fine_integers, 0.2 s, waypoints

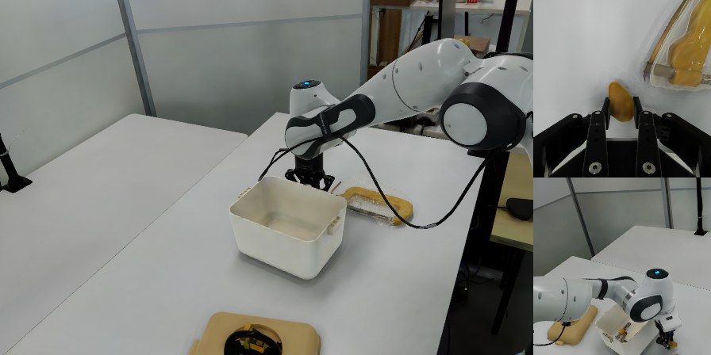R 639 -170 33, 0 0 -100, -99 -17 0, 31. Camera 138 710 787, 49 -67 -55, -83 -55 -7
63871,-17032,3310,-23993,20229,30,3116

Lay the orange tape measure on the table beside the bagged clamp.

64382,-17298,1711,-23782,20498,-38,25
